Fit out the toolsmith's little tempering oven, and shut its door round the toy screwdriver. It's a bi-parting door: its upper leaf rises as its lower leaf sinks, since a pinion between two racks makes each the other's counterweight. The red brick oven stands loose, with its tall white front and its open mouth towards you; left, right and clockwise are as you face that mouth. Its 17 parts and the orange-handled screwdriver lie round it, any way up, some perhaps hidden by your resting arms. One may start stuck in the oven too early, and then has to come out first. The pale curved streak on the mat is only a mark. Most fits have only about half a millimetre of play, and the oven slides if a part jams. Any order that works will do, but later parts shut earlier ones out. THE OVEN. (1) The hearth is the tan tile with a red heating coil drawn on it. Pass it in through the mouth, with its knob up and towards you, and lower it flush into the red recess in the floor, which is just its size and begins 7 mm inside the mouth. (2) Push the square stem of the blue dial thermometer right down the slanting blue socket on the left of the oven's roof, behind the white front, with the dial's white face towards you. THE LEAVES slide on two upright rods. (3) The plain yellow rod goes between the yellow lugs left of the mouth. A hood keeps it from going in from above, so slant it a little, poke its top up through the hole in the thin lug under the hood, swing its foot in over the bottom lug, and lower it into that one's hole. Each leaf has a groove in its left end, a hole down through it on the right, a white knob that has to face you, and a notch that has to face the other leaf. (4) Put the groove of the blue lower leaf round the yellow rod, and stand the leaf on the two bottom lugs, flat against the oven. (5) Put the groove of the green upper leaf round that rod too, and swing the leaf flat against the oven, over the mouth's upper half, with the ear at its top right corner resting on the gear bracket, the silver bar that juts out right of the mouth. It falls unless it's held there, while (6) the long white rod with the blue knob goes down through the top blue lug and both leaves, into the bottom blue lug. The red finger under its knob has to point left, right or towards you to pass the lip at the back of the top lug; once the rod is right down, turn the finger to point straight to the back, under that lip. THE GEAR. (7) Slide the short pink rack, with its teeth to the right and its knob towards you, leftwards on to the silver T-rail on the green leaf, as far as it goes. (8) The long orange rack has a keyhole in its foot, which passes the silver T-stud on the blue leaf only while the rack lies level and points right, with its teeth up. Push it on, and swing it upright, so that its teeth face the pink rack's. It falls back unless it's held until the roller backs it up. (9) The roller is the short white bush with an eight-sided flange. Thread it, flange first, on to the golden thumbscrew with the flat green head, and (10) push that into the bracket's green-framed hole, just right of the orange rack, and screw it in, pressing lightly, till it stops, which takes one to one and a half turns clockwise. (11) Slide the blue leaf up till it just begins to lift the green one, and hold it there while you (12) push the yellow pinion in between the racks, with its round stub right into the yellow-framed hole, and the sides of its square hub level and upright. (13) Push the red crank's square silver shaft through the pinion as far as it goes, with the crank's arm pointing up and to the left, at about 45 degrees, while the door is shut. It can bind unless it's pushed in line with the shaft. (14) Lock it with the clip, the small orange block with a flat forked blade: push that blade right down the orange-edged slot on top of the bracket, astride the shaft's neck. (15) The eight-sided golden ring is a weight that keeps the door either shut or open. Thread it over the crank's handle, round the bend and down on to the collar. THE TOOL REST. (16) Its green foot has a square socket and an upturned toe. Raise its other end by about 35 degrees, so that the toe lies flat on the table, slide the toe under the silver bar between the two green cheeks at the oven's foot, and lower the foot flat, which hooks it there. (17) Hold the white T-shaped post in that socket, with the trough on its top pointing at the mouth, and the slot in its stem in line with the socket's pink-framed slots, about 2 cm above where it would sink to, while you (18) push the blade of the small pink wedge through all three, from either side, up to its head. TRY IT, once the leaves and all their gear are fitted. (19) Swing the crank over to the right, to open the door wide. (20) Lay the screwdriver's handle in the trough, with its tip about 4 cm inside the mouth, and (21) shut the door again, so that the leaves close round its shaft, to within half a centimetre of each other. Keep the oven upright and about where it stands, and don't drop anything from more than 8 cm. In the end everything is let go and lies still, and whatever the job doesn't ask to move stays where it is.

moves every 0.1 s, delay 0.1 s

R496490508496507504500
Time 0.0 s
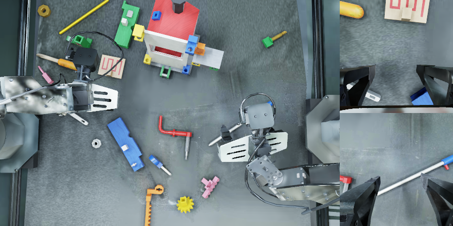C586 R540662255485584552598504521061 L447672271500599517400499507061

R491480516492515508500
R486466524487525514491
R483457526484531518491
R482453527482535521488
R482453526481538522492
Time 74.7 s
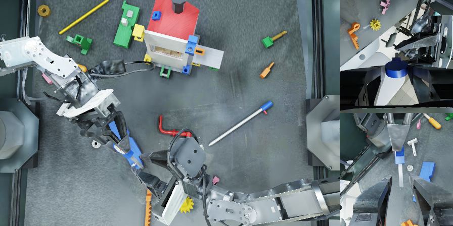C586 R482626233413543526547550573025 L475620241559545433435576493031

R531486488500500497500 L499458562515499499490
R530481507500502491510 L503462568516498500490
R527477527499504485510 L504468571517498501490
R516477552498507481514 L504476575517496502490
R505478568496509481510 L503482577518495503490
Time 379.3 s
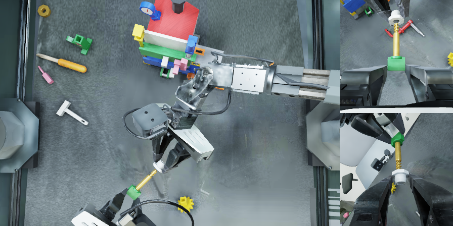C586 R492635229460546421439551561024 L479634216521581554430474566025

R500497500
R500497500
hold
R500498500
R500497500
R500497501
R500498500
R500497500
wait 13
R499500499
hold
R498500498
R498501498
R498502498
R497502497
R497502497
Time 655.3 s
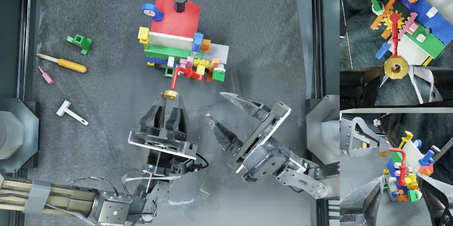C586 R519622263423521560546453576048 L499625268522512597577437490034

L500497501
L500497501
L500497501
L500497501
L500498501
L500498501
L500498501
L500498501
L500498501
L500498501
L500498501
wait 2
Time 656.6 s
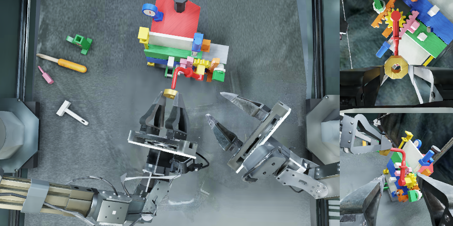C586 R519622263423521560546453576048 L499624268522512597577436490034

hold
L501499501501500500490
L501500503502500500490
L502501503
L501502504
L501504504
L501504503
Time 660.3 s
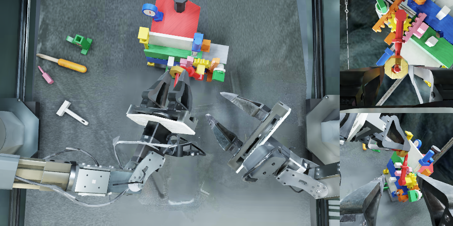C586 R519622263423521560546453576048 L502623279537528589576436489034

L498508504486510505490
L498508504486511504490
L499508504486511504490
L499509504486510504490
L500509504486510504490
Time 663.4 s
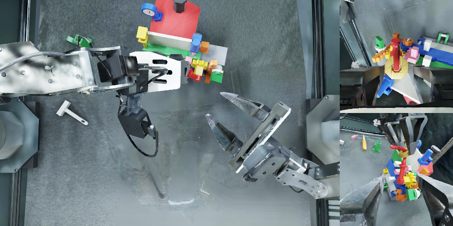C586 R519622263423521560546453576048 L503625282556580520583447483034

L506510499487505500500
L506511499489503500500
L506512498491502499500
L506511499492502499500
L506513498493502499500
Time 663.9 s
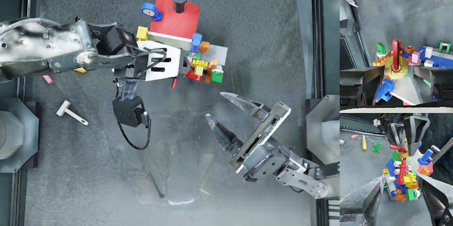C586 R519622263423521560546453576048 L503626282558581505581443483034

L505514498494501499500
L505514499495500499500
L504515499496499499500
L504517499496499499500
L503518500496499499500
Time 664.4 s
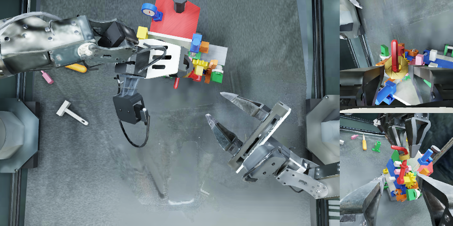C586 R519622263423521560546453576048 L505626282561579500578440483034

L502517500497499500500
L502516499497498501500
L502518499497498502500
L500500500500500500500
L500500500
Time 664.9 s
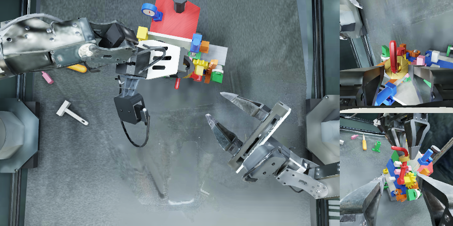C586 R519622263423521560546453576048 L505627281563578500577438483034

hold
L502502500
L502503500
L501503499498498505509
L500504499497496510500
L502505498497497508500
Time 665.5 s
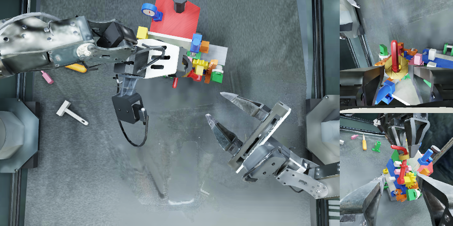C586 R519622263423521560546453576048 L504626282560580501579441483034

L504509498498499503500
L505510498
L505511498497499499500
L505512498497500498500
L504515498497500498500
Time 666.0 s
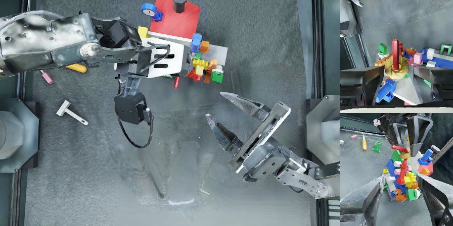C586 R519622263423521560546453576048 L504625282558582502581443484034

L502516499497499499500
L501515499496499499500
L501513499497499499500
L501514499497499499500
L501513499497499498500
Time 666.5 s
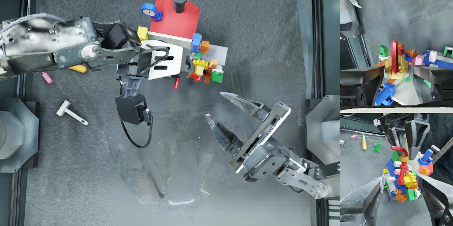C586 R519622263423521560546453576048 L505627281561580501579440484034

L502513499497499498500
L501513500497498499500
L502514500497498501500
L502513501497499501500
L502514500497499501500
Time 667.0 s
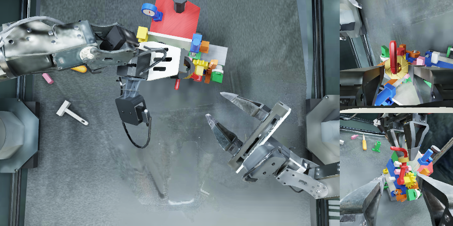C586 R519622263423521560546453576048 L506628281563578501577438484034

L503515499497499501500
L503516500497499502500
L503518499497499502500
L503517499497499502500
L503515499498499502500
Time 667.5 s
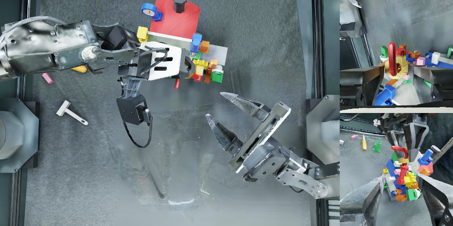C586 R519622263423521560546453576048 L506628281563577500577437485034

L502515499498499502500
L502514499498499502500
L502514499497499502500
L502514499497499502500
L503513499497499501500
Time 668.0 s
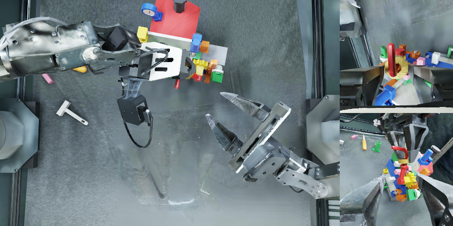C586 R519622263423521560546453576048 L506629281563578500577438484034

L502513499497499501500
L502513499497499501500
L501513500497499502500
L502513499497499502500
L502513499497499502500
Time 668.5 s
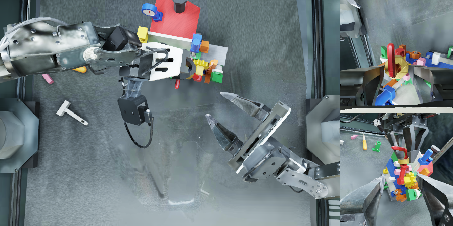C586 R519622263423521560546453576048 L506629281563578500577438484034

L502512500
L502511500
L502511500
L502511500
L502511500
L502510500
L502510500
L502511500
L502510499
L502511500
L502510500
L501508500
L501508500
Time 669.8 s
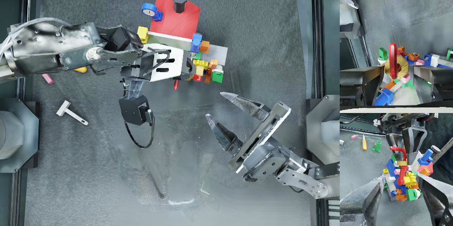C586 R519622263423521560546453576048 L506630281562578499577438486034

L500500500500500500500
L500500500
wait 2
L500501500500500500522
L500500500500500500522
L500500499500500500513
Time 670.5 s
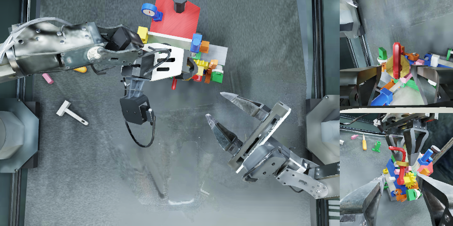C586 R519622263423521560546453576048 L507631281563578499577438486048

L500501497
L500500497
L500501496
L500501496
L494493497
L487486496
L482478498
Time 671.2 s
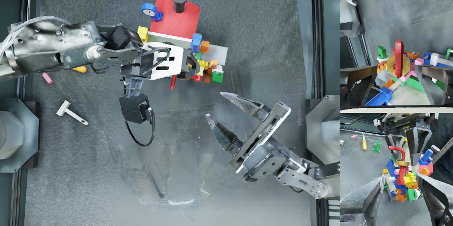C586 R519622263423521560546453576048 L506630282562578500577438486055

L479476497
L477476497498499501500
L476476496497497502500
L463488494493489505500
L452497492489481508500
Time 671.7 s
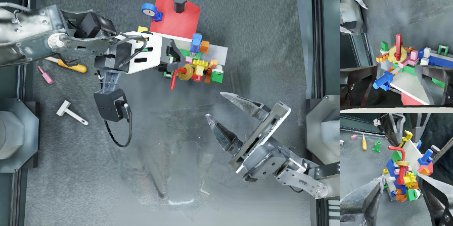C586 R519622263423521560546453576048 L497620282562579500578439490055

L443517495485475511500
L438532498484472513500
L437540507483471513495
L437541514484472513495
L438539523484473512494
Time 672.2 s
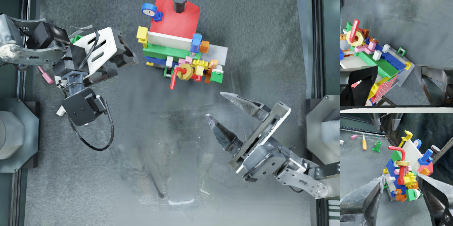C586 R519622263423521560546453576048 L472628282549587504581453535052

L439536527484473512500
L441532533484474511500
L443530536485475511500
L447529540485475510500
L450530541484476510500
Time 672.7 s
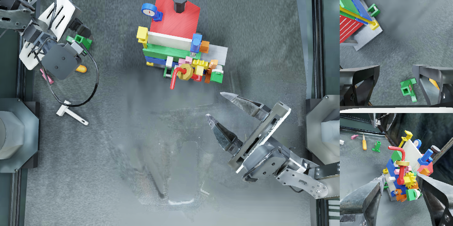C586 R519622263423521560546453576048 L446640297535594502564475573048

L458534539485477510500
L467535536486478509500
L485535522490486506500
L498535509494492504500
L505522501497497502500
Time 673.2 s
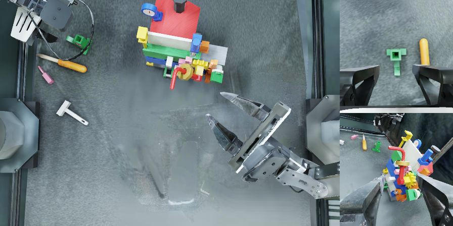C586 R519622263423521560546453576048 L430655312524597493538497592048

L504512496
L502506493
L502504493
L503504493
L502504492
L502504492
L503504493
L502504493
L502504492
L502504493
L502504493
L503504493
L503504493
L503504493
L502504493
L503504493
L502504493
L502504493
L502504493
L502504493
L503504493
L502504493
L502504492
L502504493
R491500500500510502500 L503504493
R482501500501519504500 L502504493
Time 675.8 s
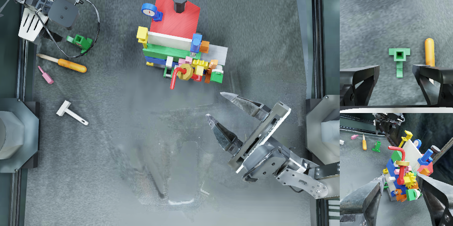C586 R518622263424520561547454575048 L430658314524597493536498593048

R473500498502532507490 L502504493
R470500497503541510490 L503504493
R468500494503546511486 L503504493
R467500491503548511491 L502504493
R468500493503548511494 L502504492
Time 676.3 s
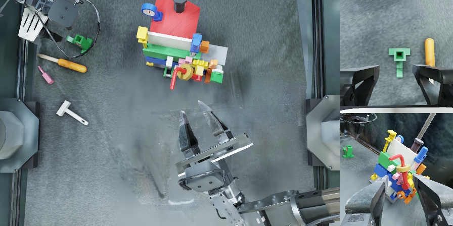C586 R506624261463511592583459538035 L430658314524597493536498593048

R470500499502547511500 L502504493
R484499516501536509500 L502504493
R496498529500526507500 L502504493
R501494524500514505500 L502504493
R501492514500506503500 L503504493
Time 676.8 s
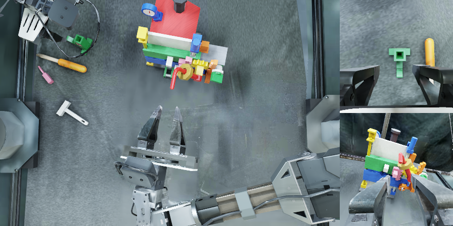C586 R497626263515506599594468488031 L430658314524597493536498593048

R500492505 L502504493
R500492502 L503504493
R500492502 L503504493
R499492502 L502504493
R500492501 L502504492
R499492502 L502504493
R500492501 L503504493
R500492502 L502504493
R499493501 L503504493
R499492502 L503504493
R500492501 L502504493
R500492502 L503503493
R500492502 L503503493
R500492502 L503503493
R500492501 L503504493
R500492502 L502503494
R500493502 L502503493
R499492502 L502504493
R500492501 L502504493
R500493502 L502504493
R500493501 L502503494
R500493501 L502503494
R500493501 L502503494
R501492505 L502504493
R501491509 L502504493
R502491512 L502503494
R503489513 L501503495
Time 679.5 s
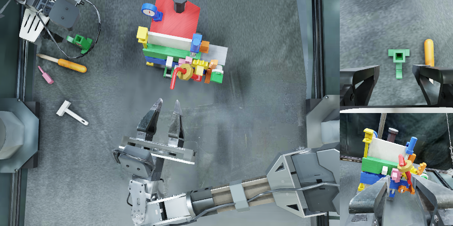C586 R497627265518506598593468485031 L431658313524597492536498593048

R503488512499501503500 L500503496
R503489512500501503495 L500503496
R503490511500501503495 L500503496
R504489511500501503500 L500502497
R504489511500501503500 L500502497
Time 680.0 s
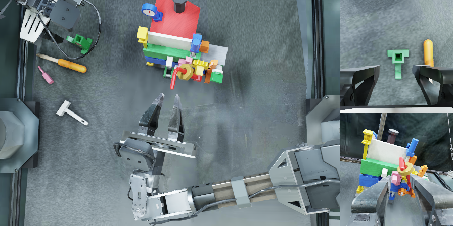C586 R497626268518506598593467485027 L431658313524597492537499593048

R503489509500501503500 L501502497
R503489510500501503494 L500502497
R503490510499501503494 L500502498
R503490511500501503500 L501501498
R503491512500501503500 L501501498
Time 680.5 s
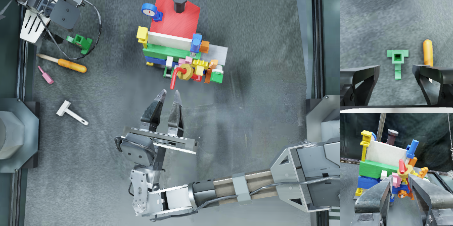C586 R498626270518506598593467485022 L431659313523597492537499593048

R503490510500500503500
R503490510500500503500 L500501498
R503490510500501503500
R503490510500501503500 L500501498
R503490511500501503500
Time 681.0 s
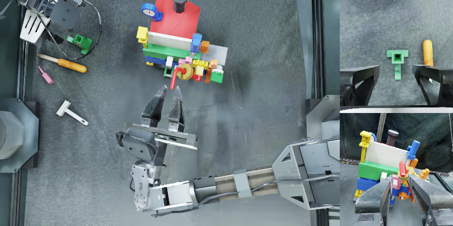C586 R498626272518506598593467485022 L431659313523597492537499593048

R504490509500501503500
R503490507499500503487
R503490506499501503487
R502490505500501503492
R502491505500501503500
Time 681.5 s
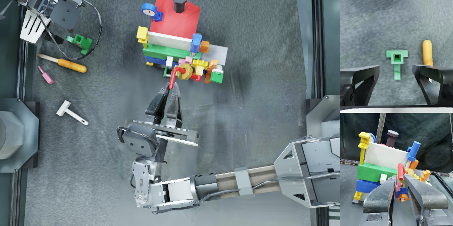C586 R498626274518506598593468485009 L431659312523597491537499593048

R502491505
R502491504
R502490505500501503500
R502491505500501503500
R502491505500501503500
R502491505500501503500
R502490505500501503500
R502491504
R502491504
R502491505500501503500
R502490505500501503500
R502491505500501503500
R502491504
R502490505500501503500
R502491505
R502490504
R502490504500500503500
R502491504
R502491505500501503500
R502491505500501503500
R502491505
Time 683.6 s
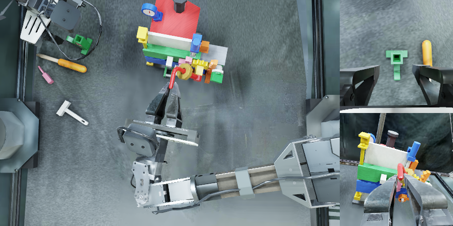C586 R498626274518506598593468485008 L431659312523597491537500593048

R502491505
R502491504
R502491505
R502491505
R502491505
R502491505
R502491505
R503490504500501504500
R505489503500501505500
R506489503500500506500
R506489502500500505500
R506490502501500504500
R506490502501500505500
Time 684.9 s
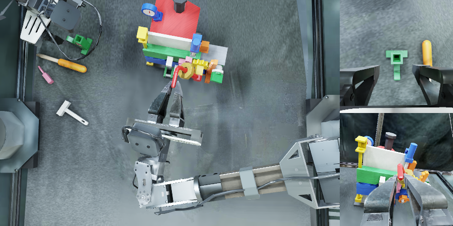C586 R500625274518506598595473485008 L431659312523597491537500593048

R507490502501501505500
R506491502500501505500
R507491503500501504500
R507491502500501505500
R508490502501501505500
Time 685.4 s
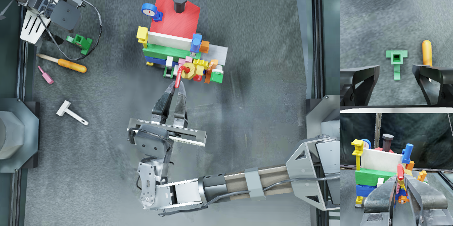C586 R502623274517507598596477484008 L431659312523597491537500593048

R507491503501501505500
R507492502500500504500
R508491503500501505500
R508492503500501505500
R508492503501501505500
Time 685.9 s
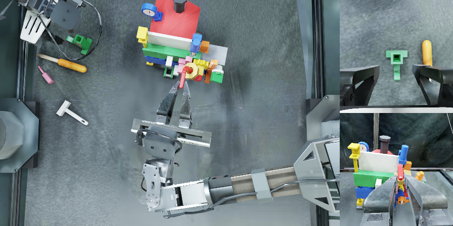C586 R504622273517507598597483485008 L431659312523597491537500593048

R508493503501501504500
R508493502500501504500
R508493503500501504500
R508493503500501504500
R508494503501501504500
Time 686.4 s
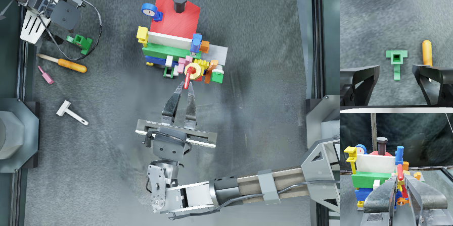C586 R506621273516507598598488484008 L431659312523597491537500593048

R508495503501501504500
R508495502501501504500
R508494502500501504500
R508495502500501504500
R508495502500501504500
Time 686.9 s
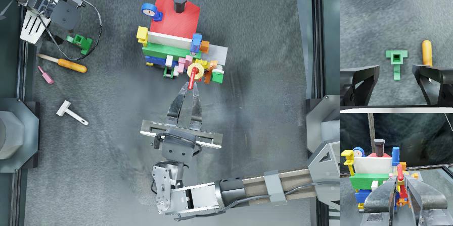C586 R508621273516507598599493484008 L431659312523597491537500593048

R509495502501501504500
R508495502501501504500
R508496502500501504500
R508496502500501504500
R508497502500501504500
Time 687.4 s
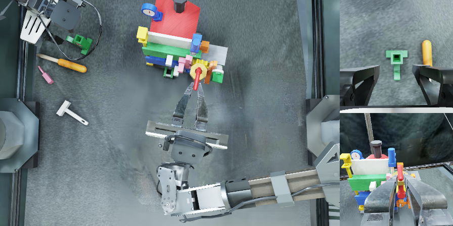C586 R510621273516507599599499484008 L431659312523597491537500593048

R508496502501501504500
R508497502501500504500
R508497501500501504500
R508497502500501504500
R508497502500501503500
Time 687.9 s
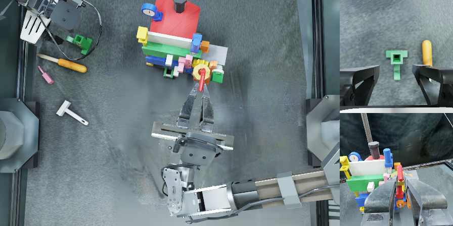C586 R513621272515507599599504484008 L431659312523597491537500593048

R508497501501501503500
R508498501501501503500
R509498502500501503500
R509498501500501503500
R509499502500501503500
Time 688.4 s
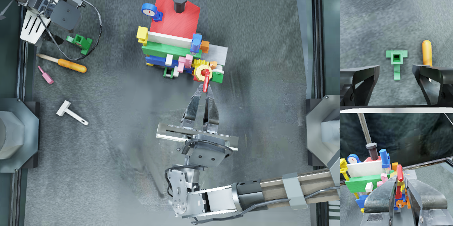C586 R515621272515507599598509485008 L431659312523597491537500593048

R508498502501501503500
R508498501500501504500
R508499502500501503500
R508499502500501503500
R509500501501501503500
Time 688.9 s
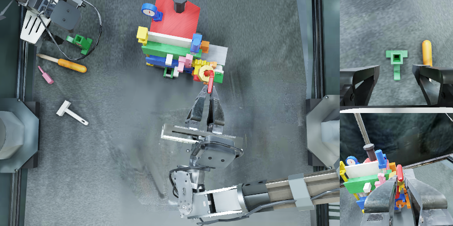C586 R517621272514507599598515485008 L431659312523597491537500593048

R509500501501501503500
R509500501500501503500
R508500501500501503500
R508501502
R508500501500501502500
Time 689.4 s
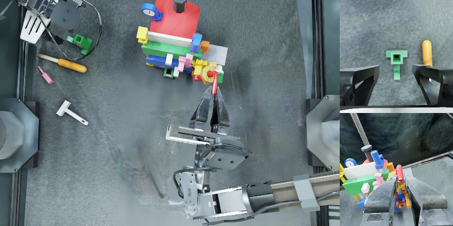C586 R519622271514507599597520485008 L431659312523597491537500593048

R508500501500501503500
R508501502501501503500
R508501502501501503500
R508502501
R508502501500501502500
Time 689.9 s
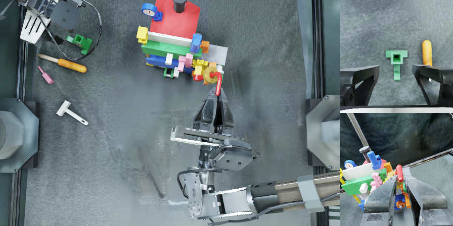C586 R521623271513506599596526486008 L431659312523597491537500593048

R508502501500501503500
R508502502500502503500
R508503502500502502500
R508503502500501502500
R508503502500501502500
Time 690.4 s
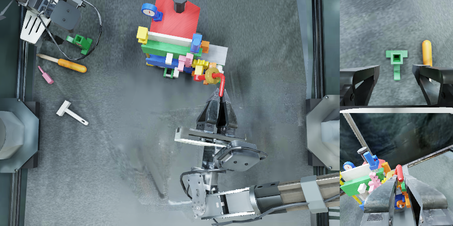C586 R523624271513507599594531485008 L431659312523597491537500593048

R508504502501502502500
R508504502501502502500
R508503502
R506503501
R505502502
